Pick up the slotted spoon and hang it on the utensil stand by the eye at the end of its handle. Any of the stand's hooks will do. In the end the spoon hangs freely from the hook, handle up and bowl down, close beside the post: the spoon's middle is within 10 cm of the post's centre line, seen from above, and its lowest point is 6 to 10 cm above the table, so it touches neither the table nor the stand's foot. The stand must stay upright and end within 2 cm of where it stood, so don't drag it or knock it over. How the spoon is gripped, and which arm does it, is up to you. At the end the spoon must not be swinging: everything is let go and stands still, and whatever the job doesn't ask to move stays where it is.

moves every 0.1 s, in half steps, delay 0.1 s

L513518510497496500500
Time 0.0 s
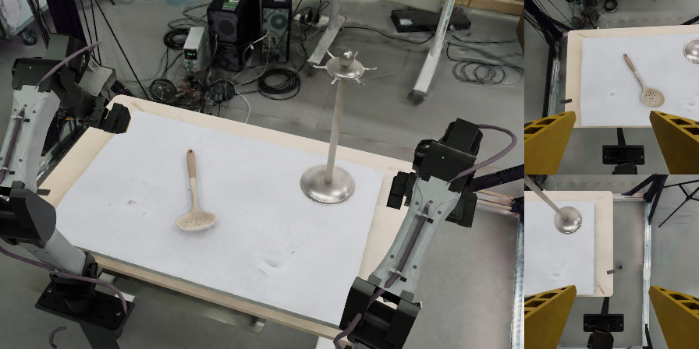C547 R581699410516588544594500467094 L414696470515587547594502466094

L525536519497490500500
L539554532494486501500
L542564534492480501500
L537562533492476501500
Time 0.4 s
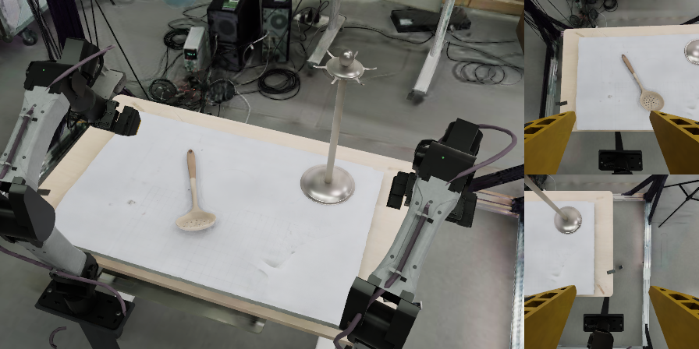C547 R581699410516588544594500467094 L418700472515587547594501467094

L539560532492474501500
L539558535493472500500
L542560537493472500500
L526544525494478501500
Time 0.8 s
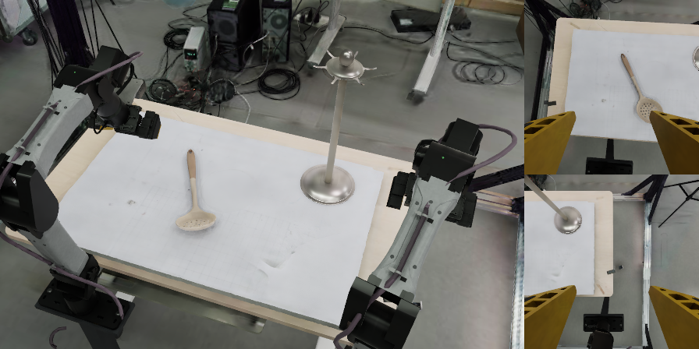C547 R581699410516588544594500467094 L427712479511590543597500476094

L529544525496478502500
L535546529499478502500
L546560535496478502500
L529550525493480502500
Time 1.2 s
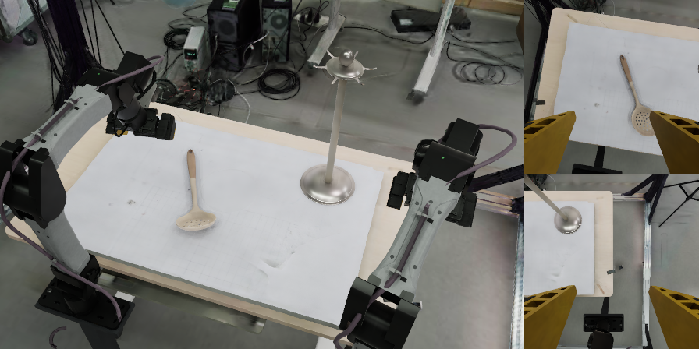C547 R581699410516588544594500467094 L433718483508591542599499483094

L526548525494480501500
L534546531497478500500
L545556537497478500500
L534542528499482502500
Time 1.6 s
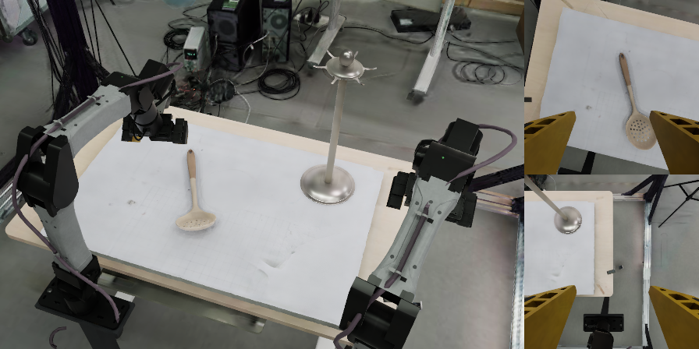C547 R581699410516588544594500467094 L440730487503593536600500493094

L532534534503482500500
L536532542504480498500
L545546547501478498500
L543554545500478500500
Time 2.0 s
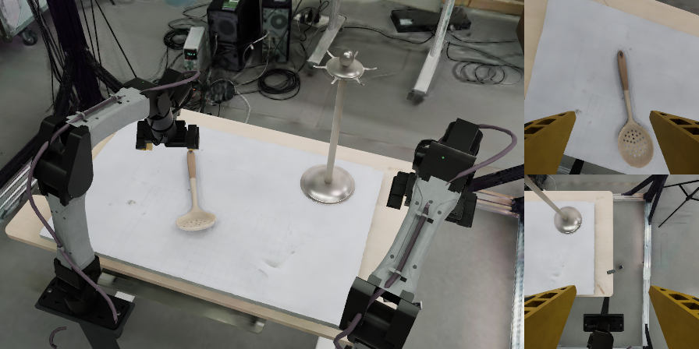C547 R581699410516588544594500467094 L445740491499595532600501501094

L539548545501478498500
L533536543504480498500
L527526541507484498500
L522520534508490499500
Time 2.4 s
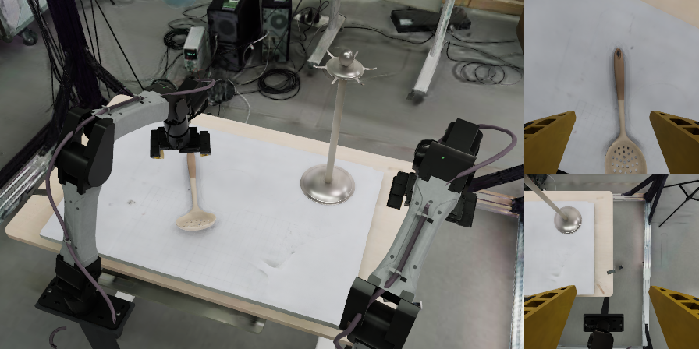C547 R581699410516588544594500467094 L450751495496596528600502510094

L520514530508492499500
L518510526507496500500
L516506525507496500500
L515502524508498499500
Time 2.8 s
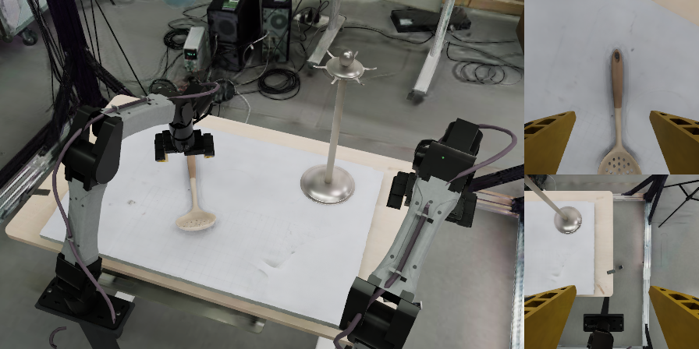C547 R581699410516588544594500467094 L451755498495596528599502513094

L515502524508498499500
L513504522507498500500
L513508520
L514504521506498499500
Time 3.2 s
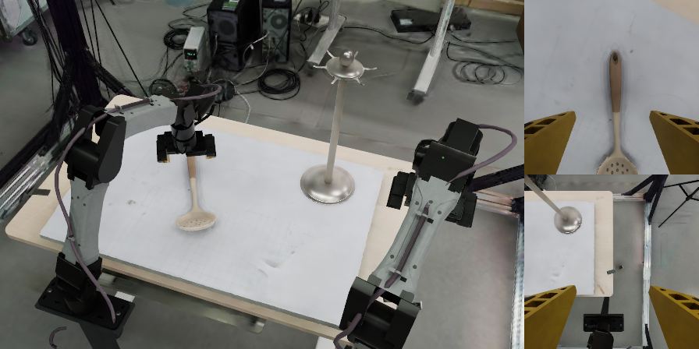C547 R581699410516588544594500467094 L452757499495596528599502513094

L513496520508498499500
L513490520508498499500
L511490518508498499500
L511490516508498499500
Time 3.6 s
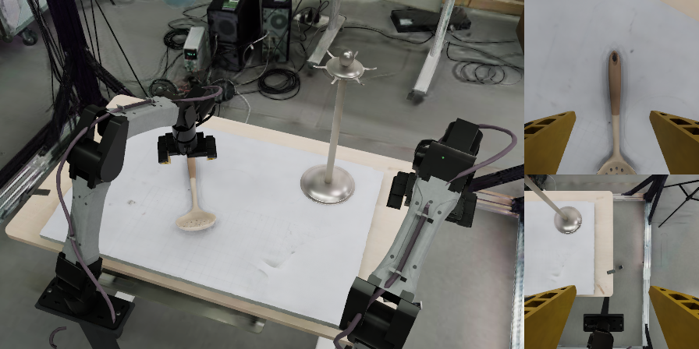C547 R581699410516588544594500467094 L452759499495596528599502513094

L511490516507498500500
L509492512
L504494508
L500500503
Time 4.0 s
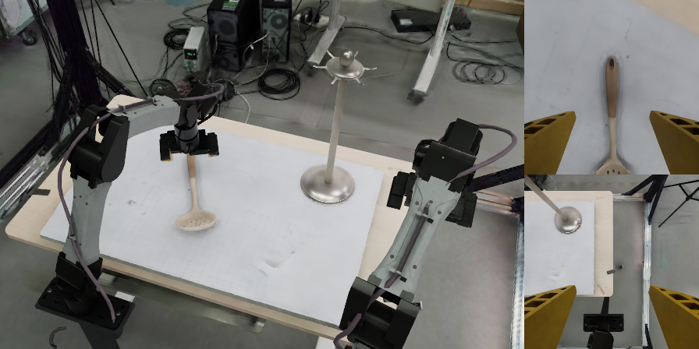C547 R581699410516588544594500467094 L453758501495595531599501514094

hold
hold
hold
hold
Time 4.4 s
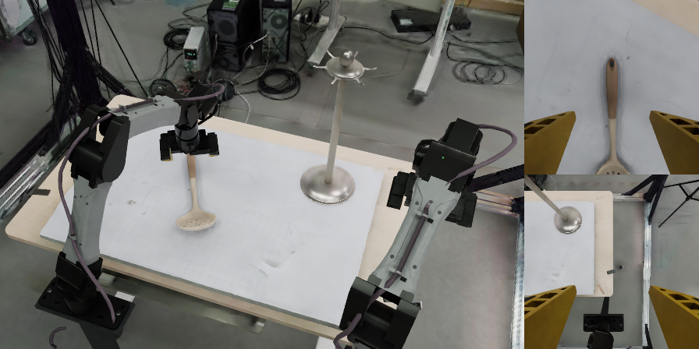C547 R581699410516588544594500467094 L453758501494595531599502514094

hold
L498522509498500499460
L495542516498500499460
L494542515498500499475
L490544507497500500492
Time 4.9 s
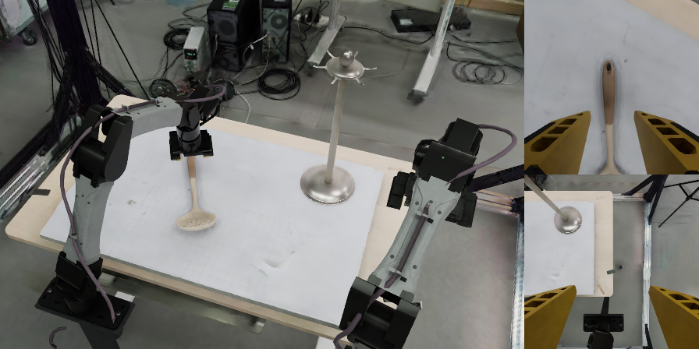C547 R581699410516588544594500467094 L455760504495594532599500514052

L486544505
L482550501493500502500
L476550495489500504500
L476546495490500503500
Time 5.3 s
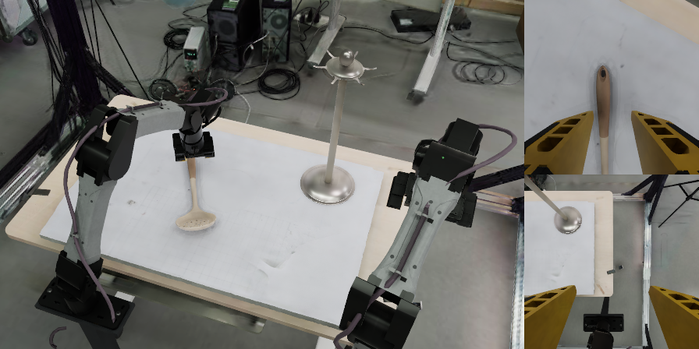C547 R581699410516588544594500467094 L456764506496594534599499515047

L481538495493502502500
L482536494493502502500
L482540491492502504500
L480538490492502504500
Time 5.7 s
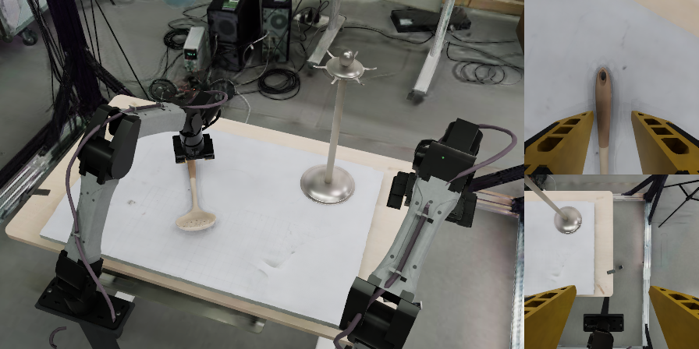C547 R581699410516588544594500467094 L456767508496594534599499515047

L479538491492502504500
L478538493492502504500
L477534490492502504500
L478528489492502504500
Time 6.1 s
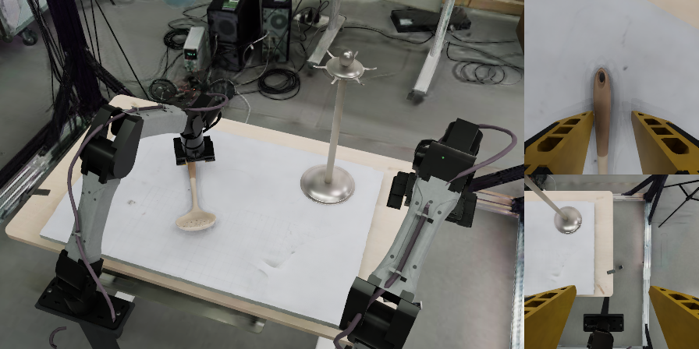C547 R581699410516588544594500467094 L456770508495594534599499515047

L480522487493502502500
L481522488493502502500
L481522488493502502500
L481520488493502502500
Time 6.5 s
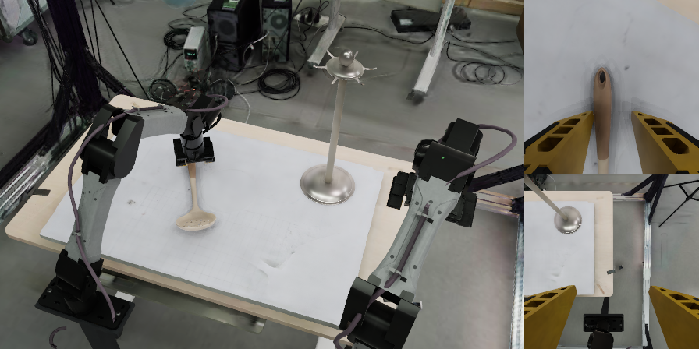C547 R581699410516588544594500467094 L455771508495594534599500515047

L484516491494502501500
L492508494
L501504496
L504500498
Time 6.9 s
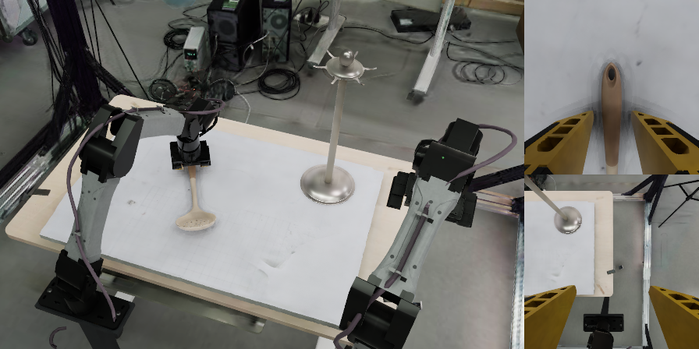C547 R581699410516588544594500467094 L452773507494595531599502515047

L504498498
hold
hold
hold
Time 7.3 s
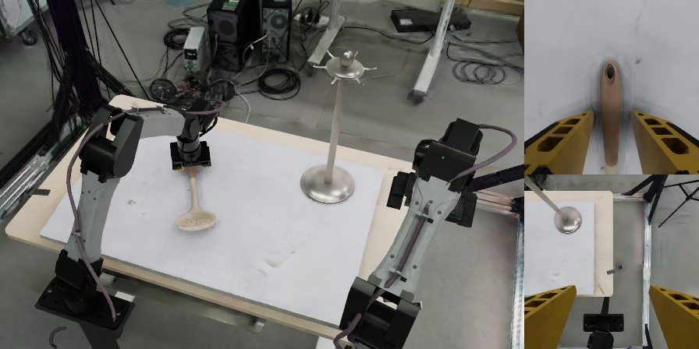C547 R581699410516588544594500467094 L453773507495595531599501514047

L502496501
L502496501500500500460
L502496501500500500460
L502496501500500500477
L502496501500500500478
